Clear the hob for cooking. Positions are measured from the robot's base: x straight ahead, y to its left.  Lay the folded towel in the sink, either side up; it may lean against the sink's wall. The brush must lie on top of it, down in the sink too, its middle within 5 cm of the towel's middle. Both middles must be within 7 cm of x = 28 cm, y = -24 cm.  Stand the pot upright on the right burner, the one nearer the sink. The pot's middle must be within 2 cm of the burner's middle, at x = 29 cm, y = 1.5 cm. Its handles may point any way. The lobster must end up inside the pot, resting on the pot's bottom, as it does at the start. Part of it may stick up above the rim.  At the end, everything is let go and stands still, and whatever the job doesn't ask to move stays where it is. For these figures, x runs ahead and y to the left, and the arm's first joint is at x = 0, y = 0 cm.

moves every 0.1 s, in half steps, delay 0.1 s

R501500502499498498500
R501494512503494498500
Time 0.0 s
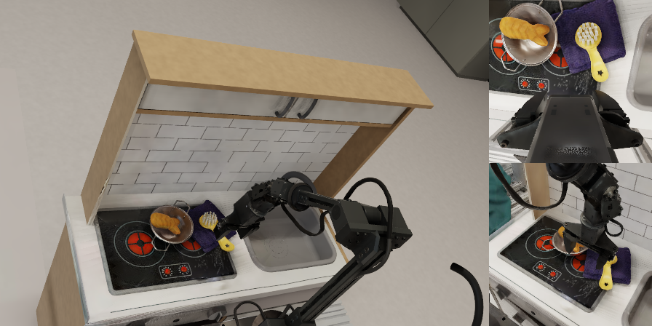C540 R578688400485599504411488457056

R502496518502490496500
R504498521502484492500
R507500529502476489493
R508504533501470487493
R506514539498470487493
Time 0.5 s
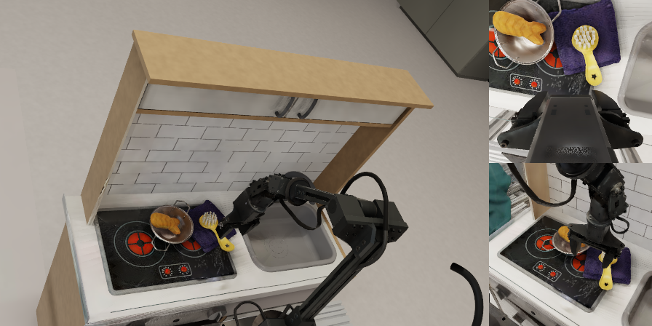C540 R579689403490599501416492447052

R505522537498472487500
R503516527500482493500
R501516516499488496500
R502516518502492496500
R502518518501492497500
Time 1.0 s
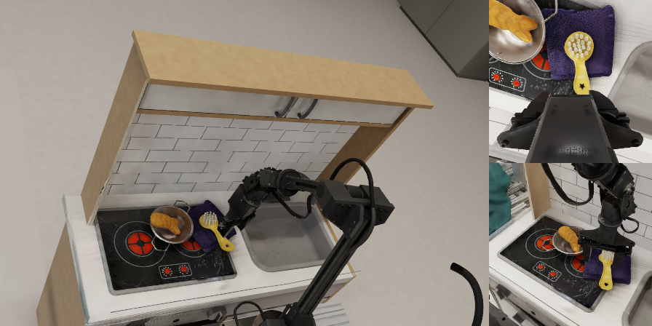C540 R581694408498600497425496434047

R499514517503492498500
R499512517504494499500
R500506514504496499500
R498506516
R500508514504496499500
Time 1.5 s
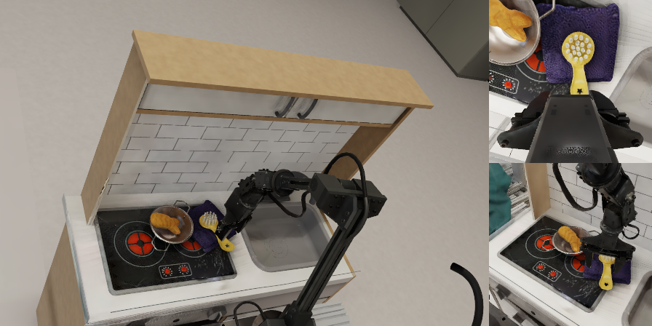C540 R581698409499600495428496431047

R500508514
R500502514
R500498514
R499494513
R499494513
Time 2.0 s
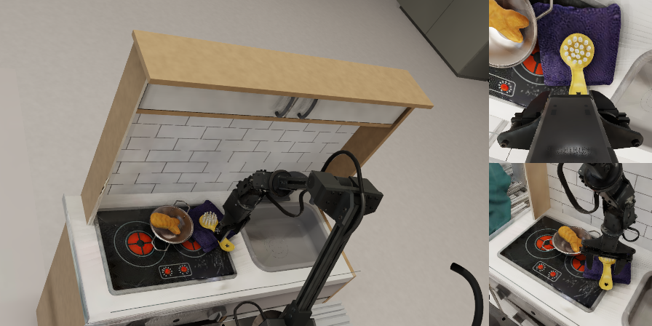C540 R581700409500600495428496430047

R498496511
R499494513
R501494512
R501494512
R498496511
R498496511
R501494512
R501494512
R501494512
R499502513
R500506514504502499500
R502520513503506501500
R502532513503508501500
R501536509503506501500
R499532506
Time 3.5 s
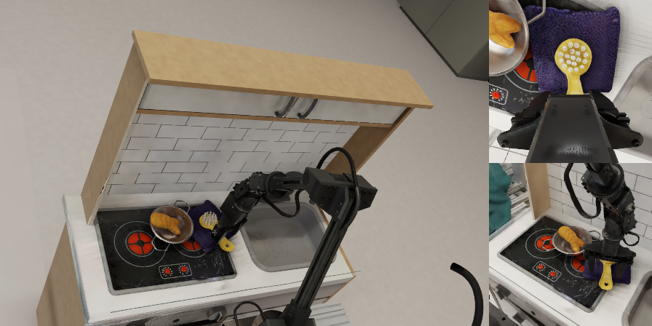C540 R581705411500600497428498431047

R499522506
R499518506
R499508506
R499504506
R498502504500502500460
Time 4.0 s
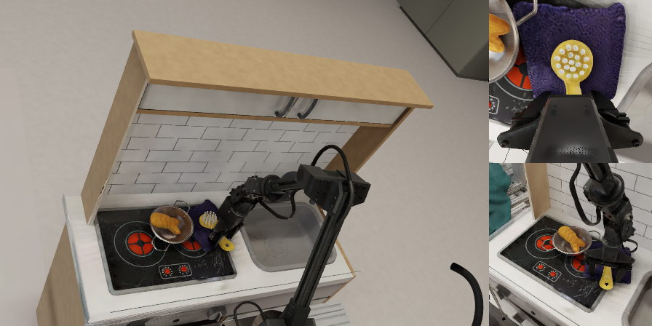C540 R581709412500600498428498431047

R499502503500502500460
R500504500500502500466
R498502501500502500477
R498502504500502500477
R499502503500502500477
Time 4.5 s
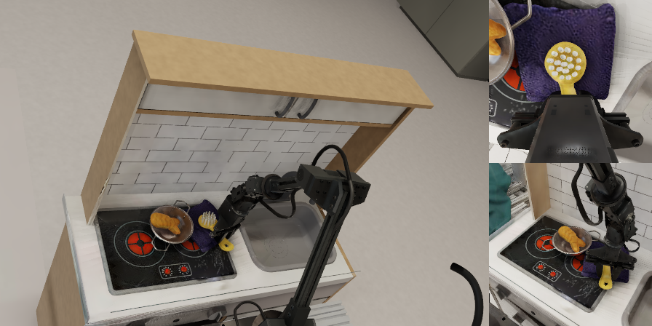C540 R581709413500600498427499432023

R501492502
R500484500
R499464503
R499446503
R498450508
R498462508
R499478506
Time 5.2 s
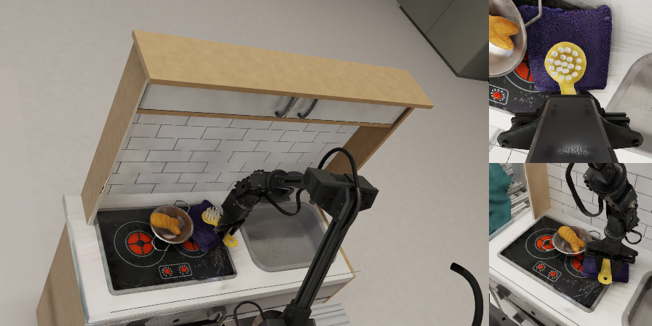C540 R581702411500600496427497432023

R499486506
R499490506
R499492506
R501494504
R501494504
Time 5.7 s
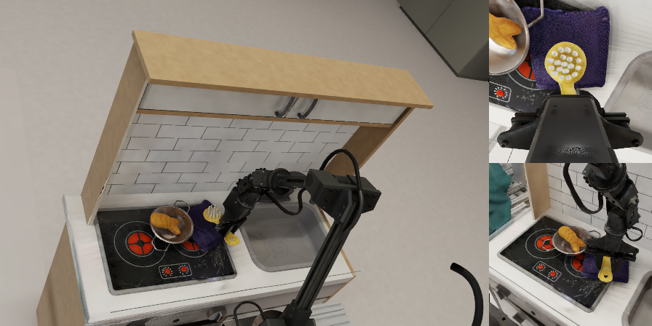C540 R581701412500600496427497432023

R501496504
R501496504
R501494504
R498494504
R499496503
R501496504
R501494504
R501494504
R497496499503496501490
R495496496503494501490
R492494488503486501490
R486494483503478501490
R481496472503468501490
R478496467503462501490
R476496461503460501490
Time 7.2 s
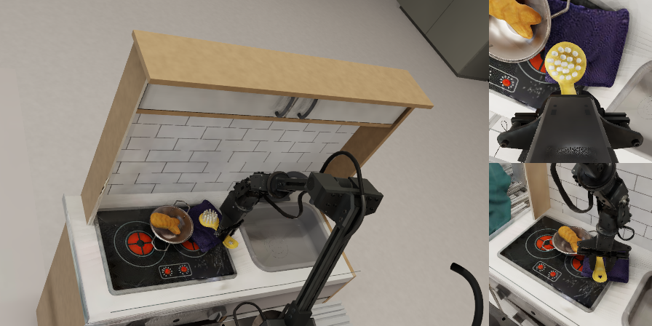C540 R580700407500600496438497421023

R474496460503460501490
R474496460503460501490
R475498462504458502490
R476500461504458502490
R474502460503460501490
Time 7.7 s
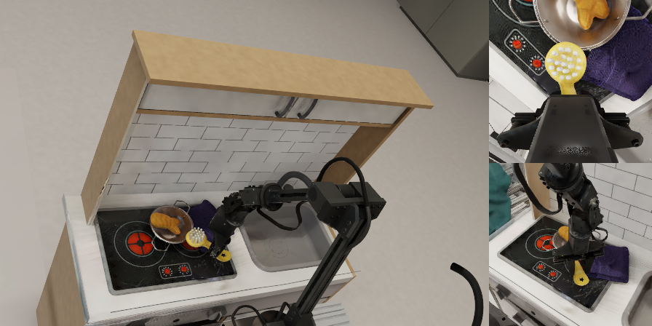C540 R575700397501600497469497405023

R475508462501460502490
R476514463501460502490
R485508477503476501490
R490514488501486502490
R492522496501490502490
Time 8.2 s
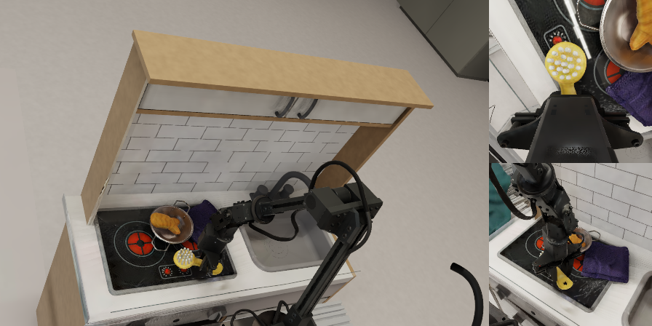C540 R571702389501600498496498400023

R496524493501490502490
R499524491500492500490
R498520494500494500490
R497516495
R498514497
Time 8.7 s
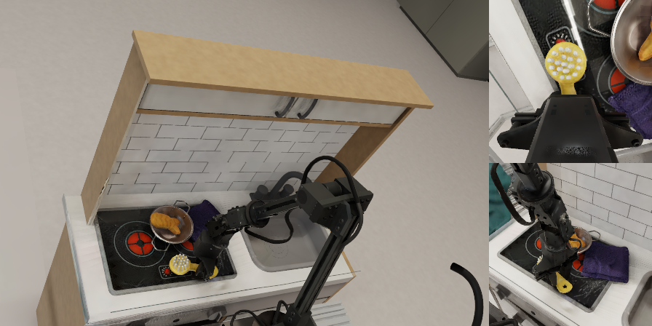C540 R571707389501600500503500400023

R498516497
R499518498
R499512498
R497506499500498500519
R497504499500498500519
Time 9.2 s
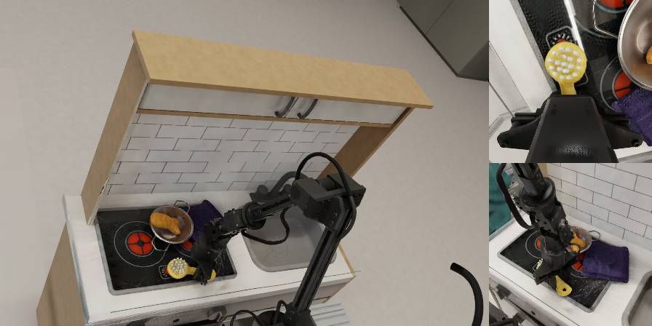C540 R570709388501600500504500400023

R499504498500498500516
hold
hold
hold
hold
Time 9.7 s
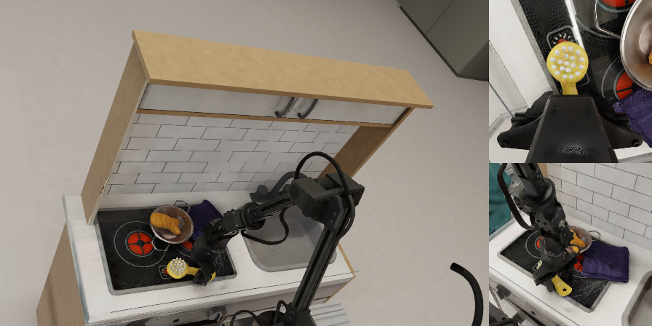C540 R570710388501600499504499400041

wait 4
R500490500
R500480500
R503460512500506500500
R507442524501510502500
R513436552505522504505
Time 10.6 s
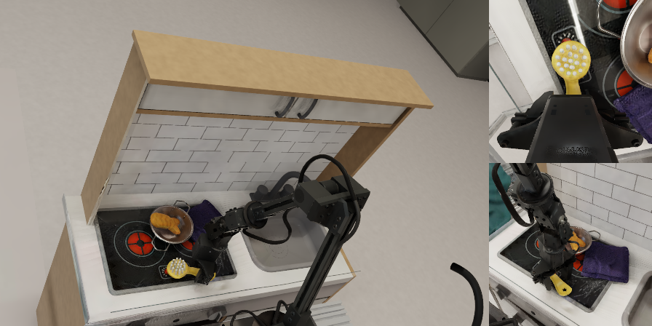C540 R571706387502600497504497400041

R517438573509534506505
R521456575507540507506
R522472567507544507500
R521486558504546507500
R521492553502544506500
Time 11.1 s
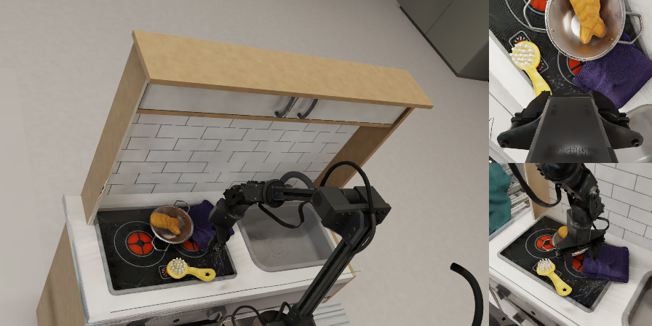C540 R573696402497600503479502402048

R520500552500542507505
R520502552500542507505
R523506552500542507505
R523510549500536507500
R519510536499526506500
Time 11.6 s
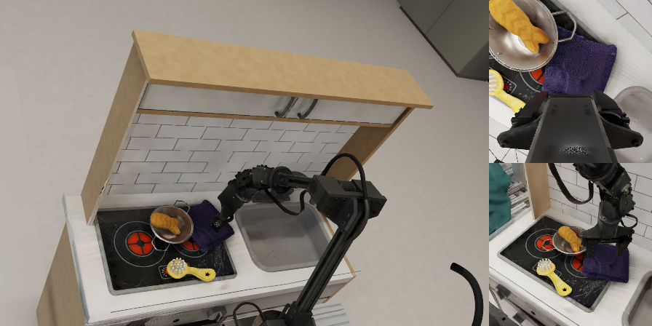C540 R577696415493600507448502415054

R514510529499520503500
R510510527499518503500
R511510524499514503500
R509508518499512503500
R510506515499512503500
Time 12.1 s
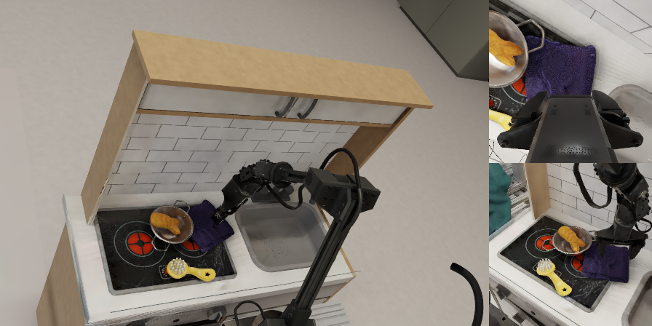C540 R579699421491599507437500422054

R506504513498510501500
R508504512500508500500
R506506513500506500500
R509508513498506501500
R507504510501506502500
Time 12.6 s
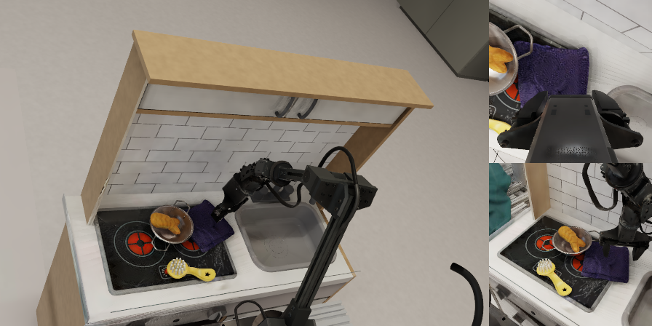C540 R579701423491599507433499425054

R506502506
R502498503
R504498502
R504498502
R504498502
R504498502
R504498502
R503498505
R503498505
R504498502
R504498502
R504498502
R504498502
R503508505
R503518508
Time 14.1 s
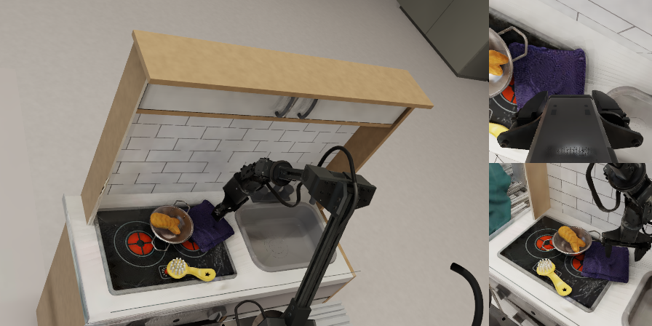C540 R580701424491599507433499426054

R501532509
R501540509
R500536507
R501528504
R500512507500502500460
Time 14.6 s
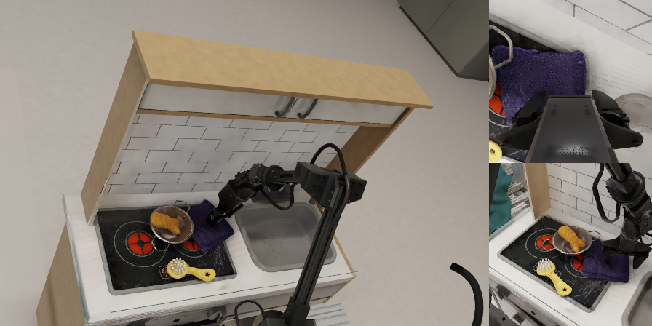C540 R579708425491599508431499428054

R502508503500502500460
R503508501497502499460
R503508498497502499477
R502506496497500499492
R501506494497500499492
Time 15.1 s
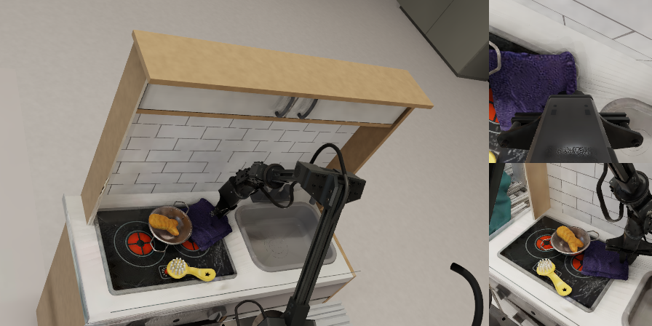C540 R580708428490599510430501428008

R502506496497502499492
R504496499
R507488500
R512470507
R515452512
R513454513
R513460516
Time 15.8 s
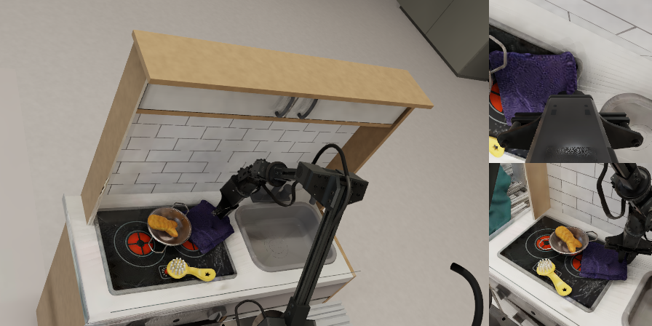C540 R580705427490599506430497428008

R510478508
R506486506
R505490504
R505492504
R505492504
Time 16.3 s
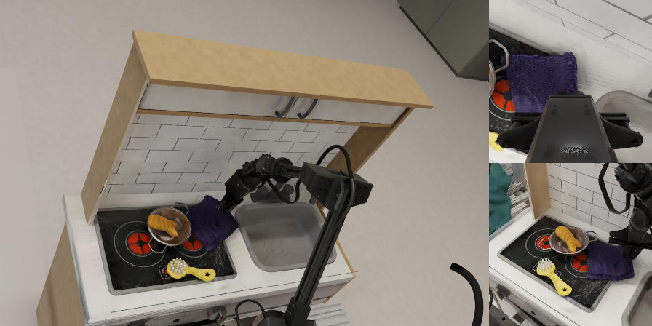C540 R581702428489599507430497428008

R505492504
R505492504
R505492504
R505492504
R505492504
R505492504
R505492504
R504492502
R514488500502504499492
R523486499503506501492
R546478496506514501492
R564472496511522502492
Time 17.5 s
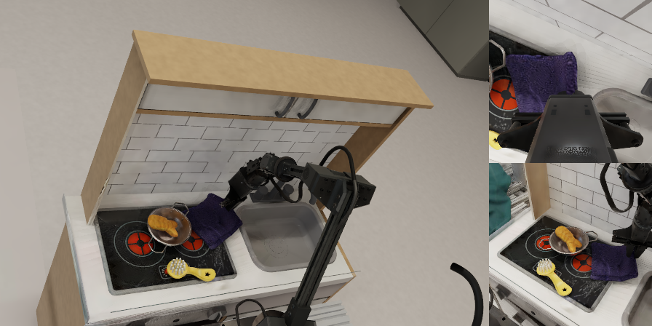C540 R583700429490599509429499430008

R578476491511526502492
R585480494511526502492
R573484495509522503492
R570502497507520503492
R573520498507516503492
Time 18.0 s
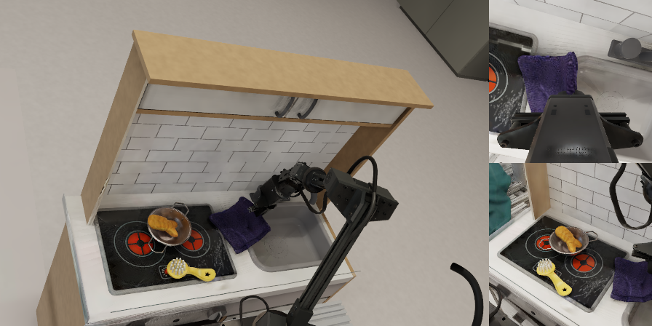C540 R599696428491598517419503442008

R563524497504514502492
R559538495499512503492
R557552499498508501492
R549548499498508501492
R549548501498508501492
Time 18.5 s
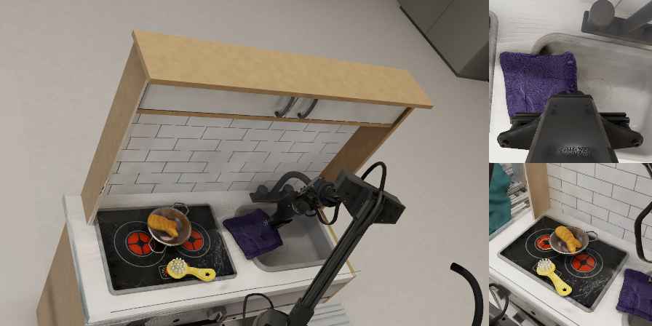C540 R612704427490598520415502447008

R555548511501506502492
R542536509
R540534507498506501492
R539532512
R533530510
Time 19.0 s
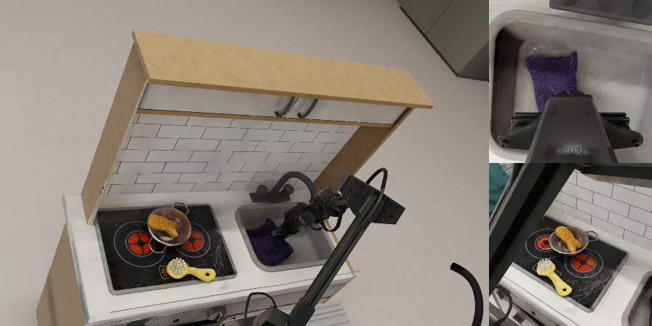C540 R621712429490597520414502449008

R529528505
R526524507
R522526505
R516522502
R515514505
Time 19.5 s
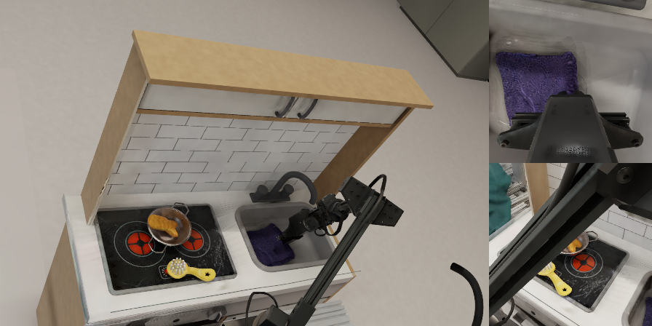C540 R628718431491597520414502449008

R512508504
R511510502
R512510504
R515512505
R511510502
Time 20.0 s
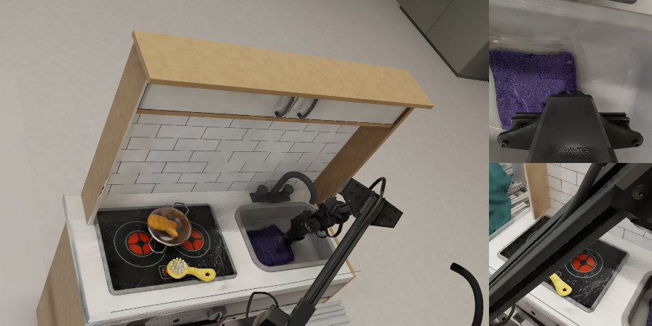C540 R630721433491597521414503450008

R506506498498502501520
R503502498498502501520
R502500499499502503515
hold
hold
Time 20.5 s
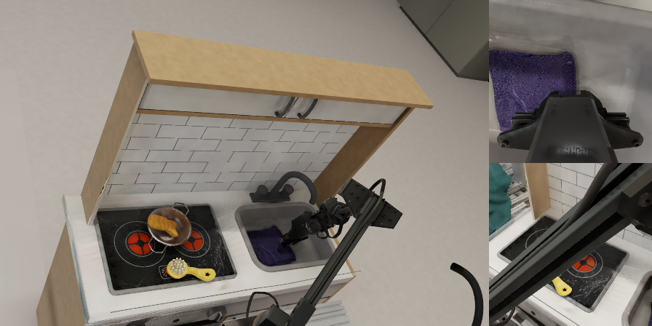C540 R631721433491597521414503450027

hold
hold
hold
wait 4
R501492497
R502482496
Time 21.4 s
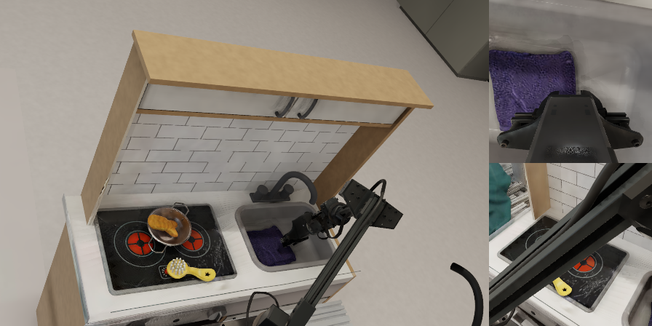C540 R631722433490597521413502450027

R490462488501498497500
R479446483
R459426474502496496500
R447414468501494497500
R430414460500484493506
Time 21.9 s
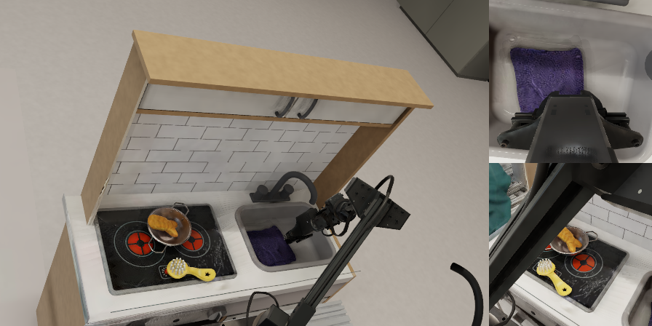C540 R628711428490597521413502451027

R424416457501480490506
R424440457499474488506
R429458461499470488500
R440472468499474491500
R442480466498472489500
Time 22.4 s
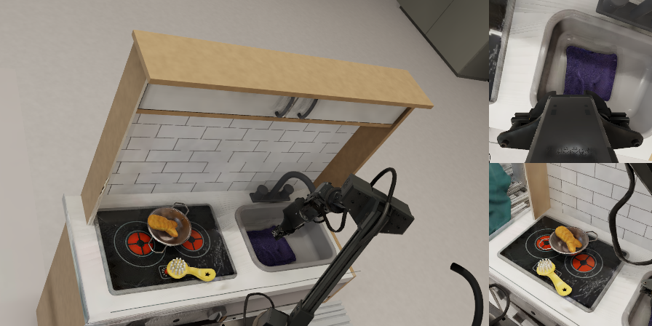C540 R613698418494598517422506438034

R437486463496466486500
R454492473498476489500
R453494476499474491500
R446496466495468489500
R435496459494462487505
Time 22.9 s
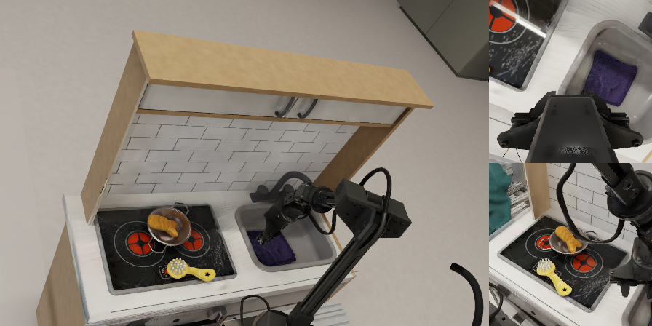C540 R602696411499599512437509423034

R431496461495460489505
R431498457492458488505
R431498457492458488500
R431500457492458488500
R431502454492460491500
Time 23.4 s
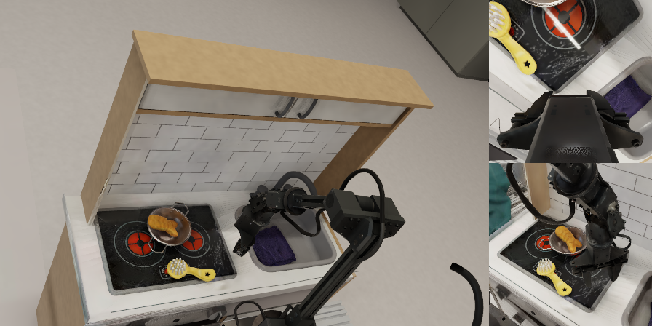C540 R588695401506600506465508407041

R456500469496474493500
R462504475497476495500
R461506473494476494500
R460510469493474493500
R475506480497484495500
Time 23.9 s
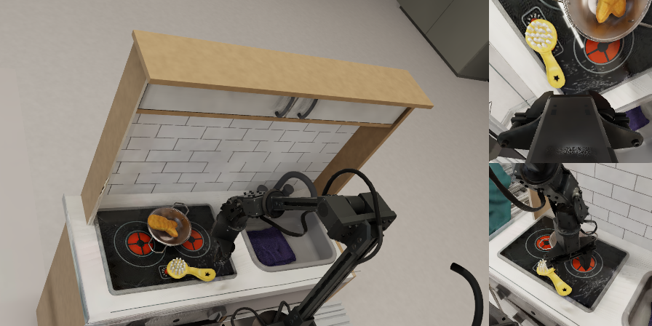C540 R576696393510599503489504401041

R482508483498488497500
R483510485498488497500
R482510483498488497500
R485510484498490497500
R487510487498492497500
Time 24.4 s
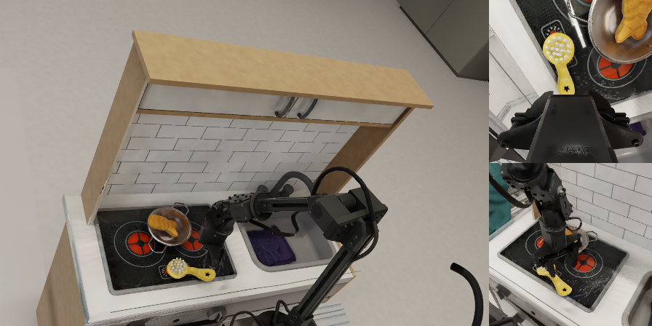C540 R571698390512599501498501400041

R492506491498494497500
R493508493499494498500
R492510491499492498500
R490510492499492498500
R494506494
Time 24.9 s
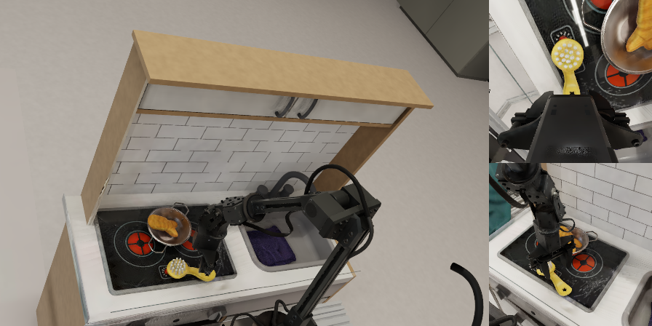C540 R570699388514599499502499400041

R496502498
hold
hold
R500508500
R500514500
R504528502
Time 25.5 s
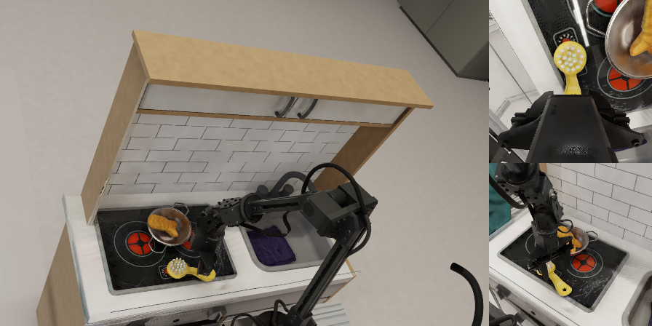C540 R569700387514599499504498400041

R507538503
R510540501
R511536498
R509528496
R508522497
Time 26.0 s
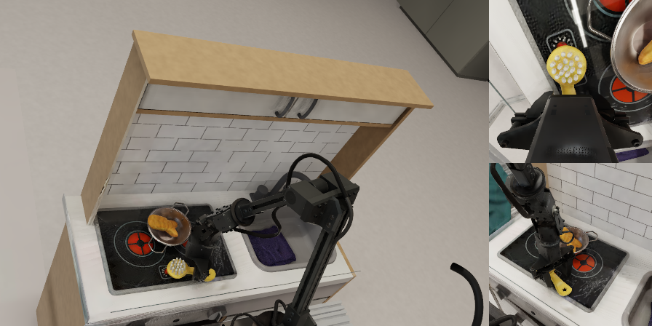C540 R570708388514599500506499400041

R504512499
R503506498
R502502499500502500460
R503502498500502500460
R502502499500500500472
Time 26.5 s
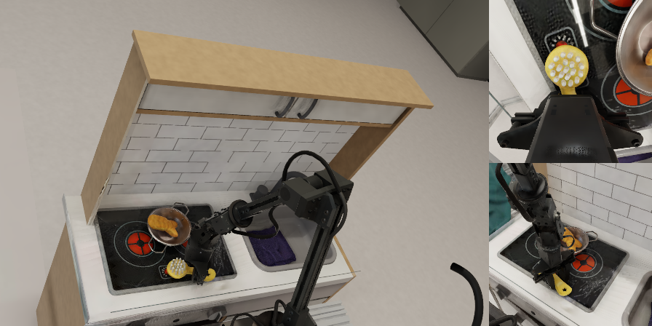C540 R570710388514599500505499400026

R503502498500500500476
R502502499500500500477
R503502498500500500476
R502492499
R499484498
R497466499
R494448499
R491452501
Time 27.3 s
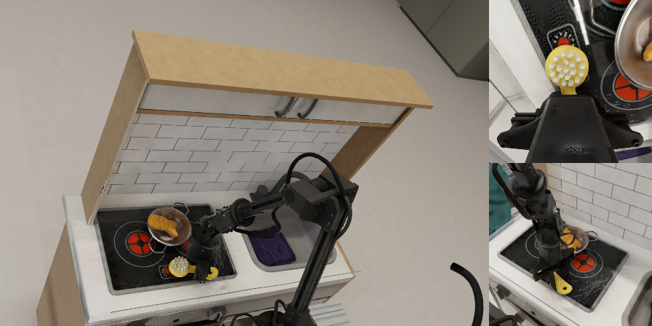C540 R571707388516599499505498400024

R492466503
R496482501
R496492501
R497496499
R497496499
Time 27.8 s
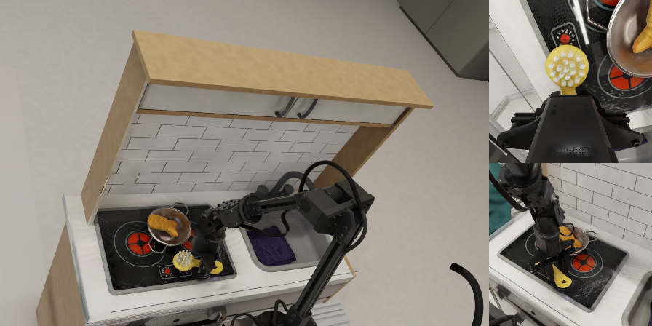C540 R571702388516599499504498400024

R498496497
R499496498
hold
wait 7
R506500506
R514500510
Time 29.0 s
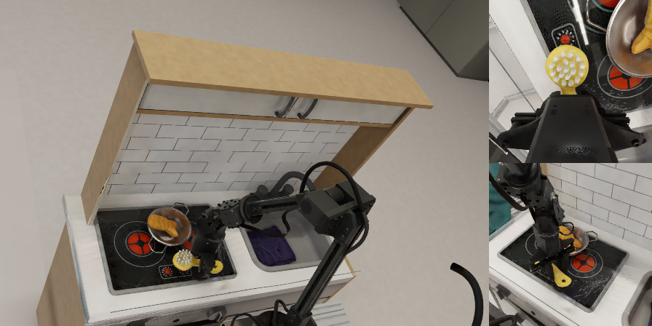C540 R570701388515599499504499400024

R533502521
R549502535
R562500543500506500490
R566500550502508499490
R562502547502508499490
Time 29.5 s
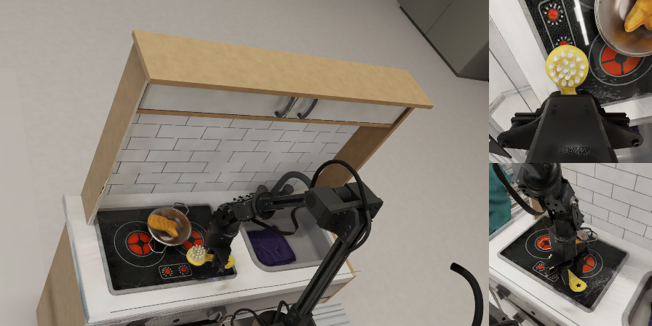C540 R578701393514599499506498400024

R564504546
R569504546
R571504546
R571504546
R572506544
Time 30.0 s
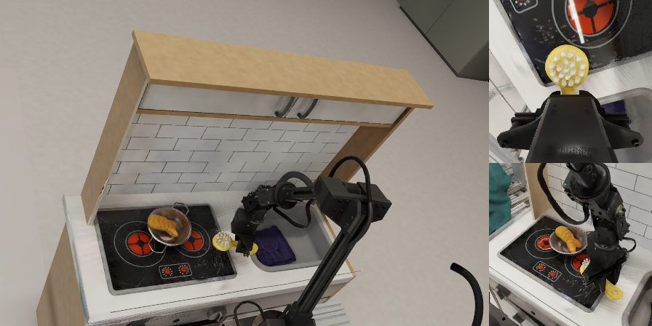C540 R591700405513599500506500400024

R572506544
R571506542
R571508542
R571508542
R570516540
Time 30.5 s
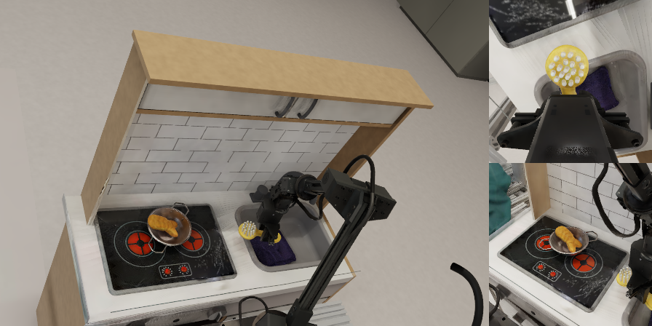C540 R606700417514599501506500400024

R569524539
R566530535
R555548529
R543560517
R531562511
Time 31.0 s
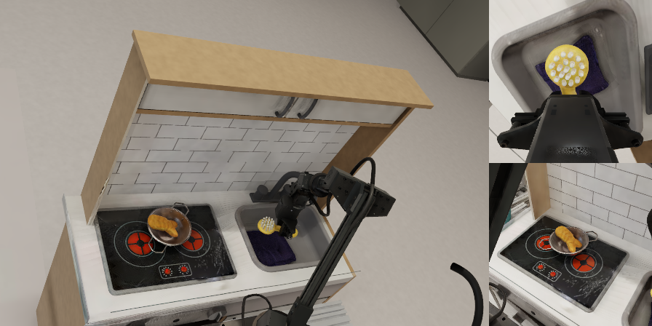C540 R619705426514599501505500400023

R520544508
R515536505
R512534504
R511534502
R510530501
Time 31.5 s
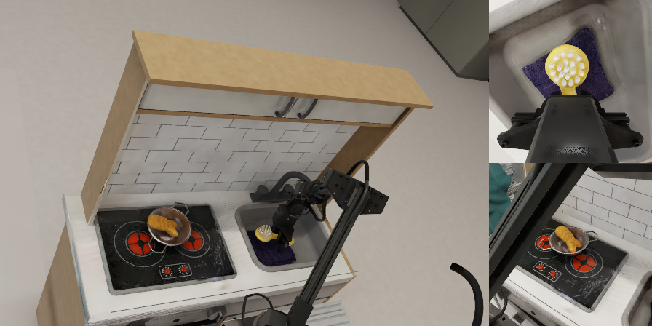C540 R622715428513599499504498400023

R510524501
R509520503
R508520502
R507520500
R506520498
